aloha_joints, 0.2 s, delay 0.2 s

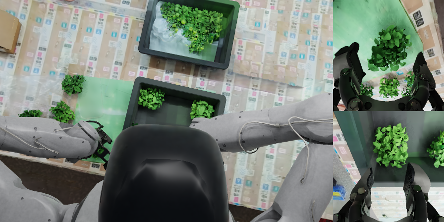R joints 19 -69 -44 -124 -2 18 52, 222 -93 111, -1 -1 -100, 99 -12 -1, 52. L joints -3 -33 48 -129 70 -31 -45, 186 241 63, 1 0 -100, -80 60 -1, 83. Camera 136 -7 1276, 16 2 -99, 11 -99 0
[-0.049, -0.568, 0.833, -2.257, 1.230, -0.543, -0.789, 0.69, 0.331, -1.198, -0.767, -2.164, -0.034, 0.312, 0.913, 0.43]

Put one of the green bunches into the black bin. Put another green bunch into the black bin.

[0.010, -0.616, 0.835, -2.191, 1.262, -0.502, -0.761, 0.52, 0.538, -0.821, -0.889, -2.345, -0.159, 0.145, 0.967, 0.74]
